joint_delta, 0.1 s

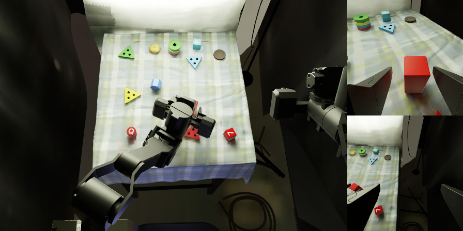R joints 0 70 75 -44 1 -1, 356 -252 295, 77 -2 -64, 0 -100 2, 86. L joints -33 118 56 32 -7 -4, 445 -18 47, 78 -38 -49, -43 -90 0, 56. Camera 52 53 846, 41 -2 -91, -2 -100 1

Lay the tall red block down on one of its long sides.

L500505504500500498504
